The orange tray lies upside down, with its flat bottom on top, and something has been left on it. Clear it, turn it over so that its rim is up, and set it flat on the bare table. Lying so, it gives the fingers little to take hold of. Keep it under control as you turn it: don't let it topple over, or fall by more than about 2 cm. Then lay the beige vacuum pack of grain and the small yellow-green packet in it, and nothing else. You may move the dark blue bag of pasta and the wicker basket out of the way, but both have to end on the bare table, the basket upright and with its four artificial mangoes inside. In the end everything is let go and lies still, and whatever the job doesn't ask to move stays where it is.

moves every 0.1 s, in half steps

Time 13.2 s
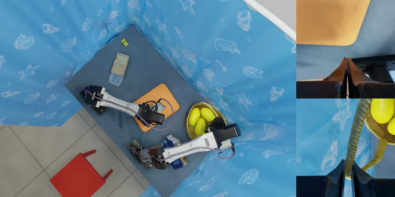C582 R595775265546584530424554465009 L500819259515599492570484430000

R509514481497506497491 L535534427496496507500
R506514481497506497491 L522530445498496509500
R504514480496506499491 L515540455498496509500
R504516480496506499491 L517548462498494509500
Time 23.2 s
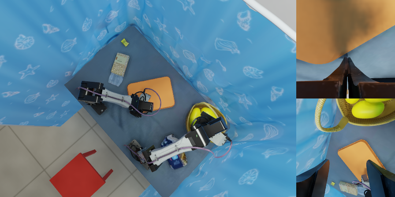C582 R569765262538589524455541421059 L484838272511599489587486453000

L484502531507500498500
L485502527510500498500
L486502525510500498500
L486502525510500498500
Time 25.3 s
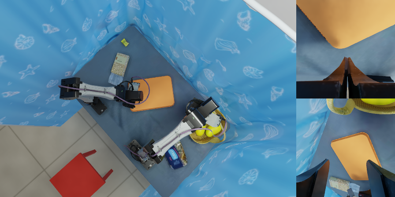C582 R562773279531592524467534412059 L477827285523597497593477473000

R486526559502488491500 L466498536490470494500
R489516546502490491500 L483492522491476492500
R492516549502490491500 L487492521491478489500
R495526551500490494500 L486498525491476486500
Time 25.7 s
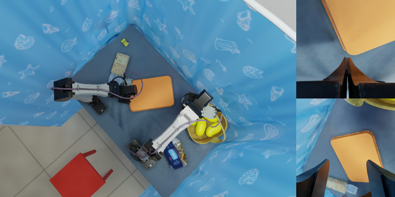C582 R558778287531591526474534410059 L471828292525597500596475485000

R490544560497488497500 L478502537491472486500
R491536550496492499500 L493494520491480486500
R489540549494492500500 L501496517490482484500
R491538550494490500500 L500504518490482481500
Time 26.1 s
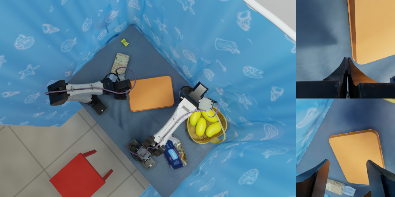C582 R554786296528593524480530407059 L464831300527596504596473502000

R487544560494488500500 L493512529491476479500
R492528549496490499500 L505502515491486479500
R495526549496490499500 L521490500493496481500
R498526548497488497500 L530482489493504483500
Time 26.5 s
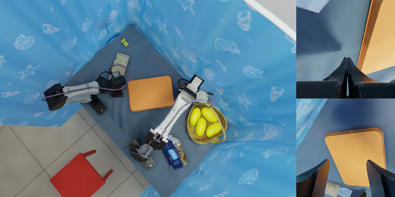C582 R551795303524595520486524404059 L460834304529595508595470512000

R492538554494486500500 L529482488492506485500
R491532540494488500500 L526484485492506488500
R495540533493486502500 L526484485492506488500
R499544526490486502500 L523484488494504489500
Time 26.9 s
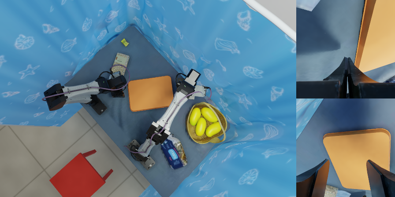C582 R549803309520596517490519402059 L461833304531595506594468512000

R501556530490482502500 L518486492495502490500
R499544523493482502500 L512490495497500495500
R498550514489480504500 L510492498
R501554508489480504500 L507492501
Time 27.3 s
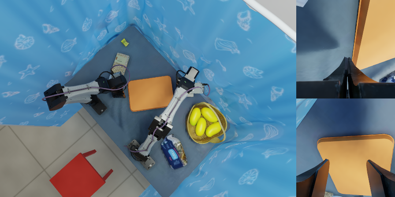C582 R548814312516598511495512401059 L463833303534594503593466511000

R502564507488478505500 L506494502
R499554504488480505500 L504494501
R499546504490480505500
R499534504492482503500
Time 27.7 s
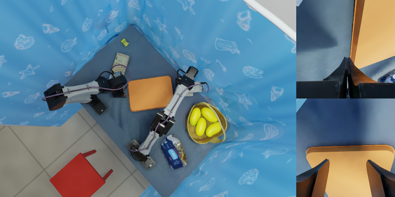C582 R548825312512599505502505400059 L464832303535594503593465511000

R503528505495482503500
R503524505495484503500
R502520504495486503500
R500514503496488502500
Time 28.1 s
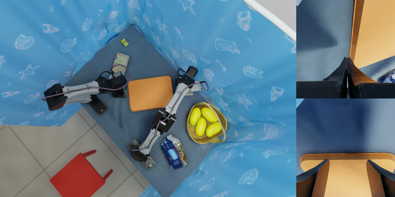C582 R549831313511599502506502400059 L464832303535593503593465512000

R499510502496488502500
R499508502496488502500
R500512500495488503500
R500514500495488503500
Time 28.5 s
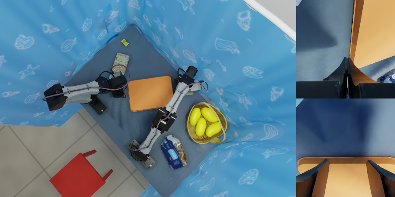C582 R548833313510599501508501400059 L464832303535593503593464512000

R500508497495490503500
R498500496496492502500
R498494496497492503500
R498492496499492502500
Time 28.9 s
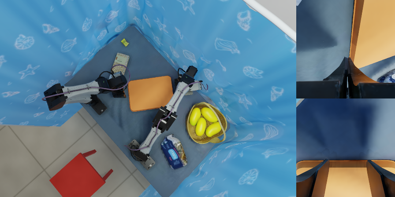C582 R549835313510600501509500400059 L464832303535593503593464512000

R498492496499494502500
R498492496499494502500
R498492496499494502500
R497494495
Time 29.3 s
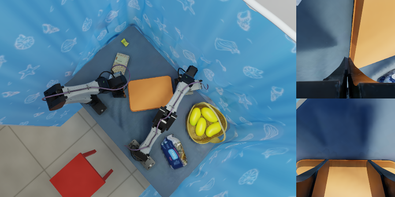C582 R549834313510600501511500401059 L464832303535593504593464512000

R495496493
R495498493
R495498496
hold
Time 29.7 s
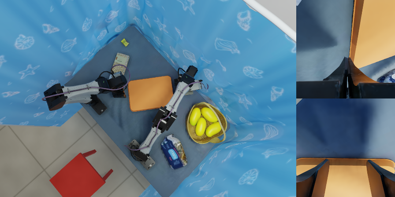C582 R549834312509600500513499401059 L464832303535593504593464512000

hold
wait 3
R505508504 L502512504
R508516507 L503522505
R511524509 L502532507
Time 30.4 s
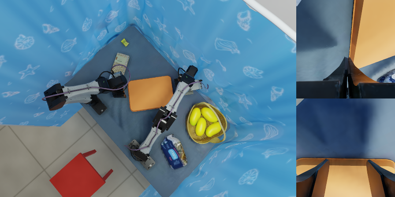C582 R549834313509600500513499401059 L464832303536593504593464512000

R513532509 L503542508
R515534510 L500548506
R518532513 L499546507
R512524511 L500538506
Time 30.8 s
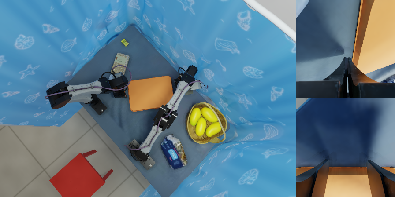C582 R549838314508600499513498401059 L465836303534594503593466512000

R509518508 L500530506
R499508504 L497524503
R487504502 L495520503
R476502497 L492520503
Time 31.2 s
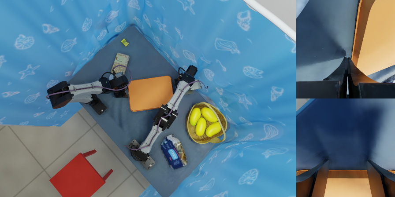C582 R550840314509600499513498401059 L466838304536593504592464512000

R469500497 L490520502
R461498496 L489520501
R469498499 L490516499
R473498500 L496508499
